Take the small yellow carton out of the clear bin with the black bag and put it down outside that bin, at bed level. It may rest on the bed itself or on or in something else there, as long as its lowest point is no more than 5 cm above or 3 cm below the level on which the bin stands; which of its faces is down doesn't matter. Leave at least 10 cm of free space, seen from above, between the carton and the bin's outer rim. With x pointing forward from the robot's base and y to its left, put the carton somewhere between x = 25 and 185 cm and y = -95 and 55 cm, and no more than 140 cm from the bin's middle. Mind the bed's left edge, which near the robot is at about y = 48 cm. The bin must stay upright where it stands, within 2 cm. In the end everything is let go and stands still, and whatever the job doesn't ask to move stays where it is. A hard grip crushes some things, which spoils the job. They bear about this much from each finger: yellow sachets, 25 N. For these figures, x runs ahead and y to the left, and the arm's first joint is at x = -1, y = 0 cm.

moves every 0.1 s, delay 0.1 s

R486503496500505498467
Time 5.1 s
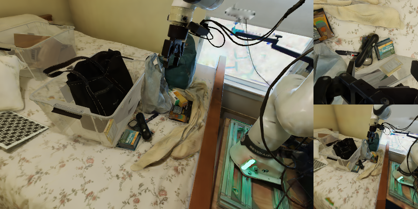C540 R521580401491596473447473420087e620488348

R472506493501511496467
R462507491501514495469
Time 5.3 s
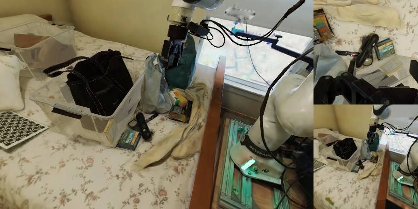C540 R520580400491596474444474422074e619488348

R453508490501516494480
R448508491501517493490
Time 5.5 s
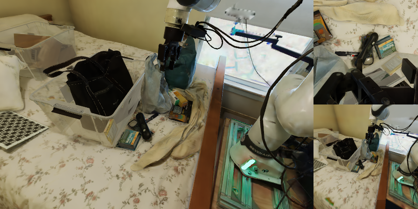C540 R516582398492597475439476425059e617488348

R450507494501517493500
R449507494501517493500
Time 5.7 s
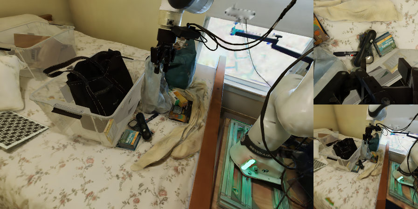C540 R510583396494597476432479430054e613488349

R448507495501518493500
R451506496501517494500
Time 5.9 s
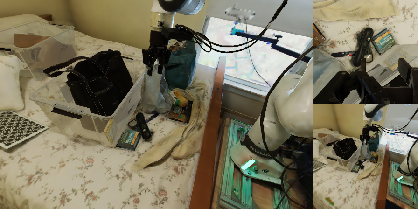C540 R502585393496597478424482437054e606489351

R449507496501517494500
R448507495502518493500
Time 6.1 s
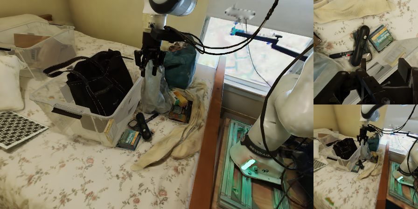C540 R498586392497597478420484442054e602490352

R451507496502517493500
R450507495502517493500
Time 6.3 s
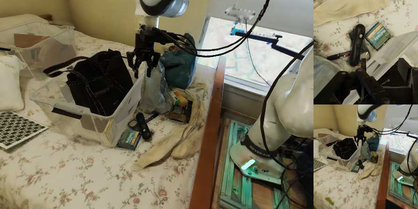C540 R489587389498598479414487451054e596491353

R449507495502517492500
R453506496502516492500
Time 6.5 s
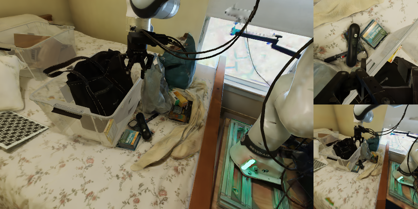C540 R483589388498598480410490458054e590493354

R453507496502517491500
R452507495502517491500
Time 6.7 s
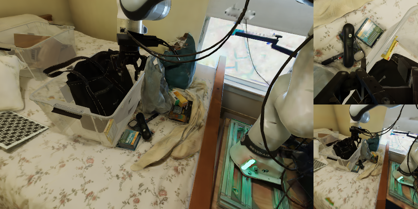C540 R476590386500598480406493466054e585496355

R454506496502516491500
R453509495502517491500
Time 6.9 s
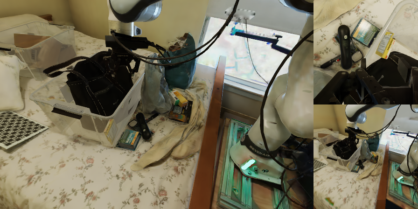C540 R472591385501598481404495472054e580498356

R453512495502518490500
R456513496502516491500
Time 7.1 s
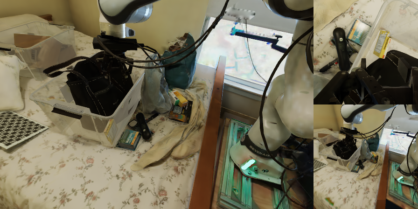C540 R464593382503598481402500482054e573502357

R459521498502516491500
R463529500502517491500
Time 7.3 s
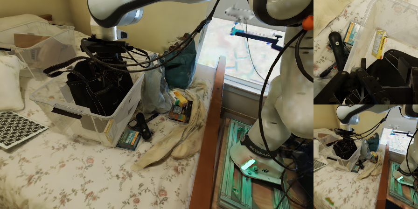C540 R458596381505598481401504490054e567506357

R468530502502516491500
R475536504502517491500
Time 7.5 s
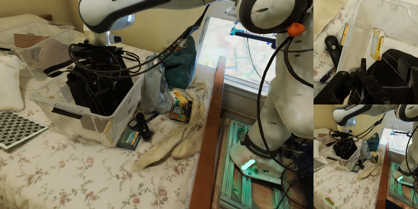C540 R455600380507598481400506496054e563510358

R481537506502517491500
R485535506502516492500
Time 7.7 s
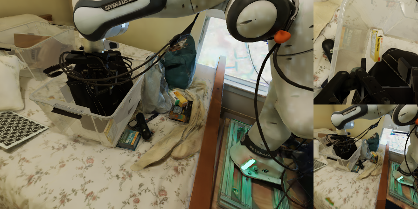C540 R452608380510598481401511507054e557516358

R489524504502512494500
R491519503501507497500
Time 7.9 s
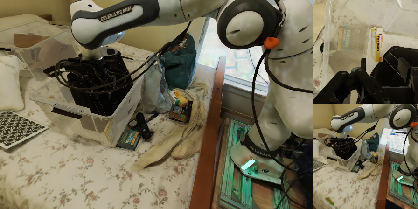C540 R450614381512598482402515513054e554519359

R492514502500504498500
R492513502
